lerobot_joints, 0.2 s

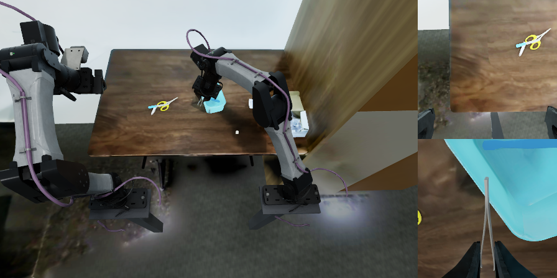R joints 36 134 119 -63 -9 59, 394 6 96, 7 24 -97, -38 -89 -25, 11. L joints 12 74 91 -79 7 11, 276 350 321, 48 -2 -88, -1 -100 2, 90. Camera -197 1 867, 46 -2 -89, -3 -100 1
{"right_j1.pos": 35.9, "right_j2.pos": 134.4, "right_j3.pos": 118.9, "right_j4.pos": -63.1, "right_j5.pos": -8.7, "right_j6.pos": 59.3, "right_grip.pos": 13, "left_j1.pos": 12.2, "left_j2.pos": 73.9, "left_j3.pos": 91.1, "left_j4.pos": -79.0, "left_j5.pos": 7.0, "left_j6.pos": 10.7, "left_grip.pos": 100}

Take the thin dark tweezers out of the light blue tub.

{"right_j1.pos": 43.4, "right_j2.pos": 134.6, "right_j3.pos": 118.4, "right_j4.pos": -67.8, "right_j5.pos": -13.4, "right_j6.pos": 50.1, "right_grip.pos": 8, "left_j1.pos": 12.2, "left_j2.pos": 73.9, "left_j3.pos": 91.1, "left_j4.pos": -79.0, "left_j5.pos": 7.0, "left_j6.pos": 10.7, "left_grip.pos": 100}
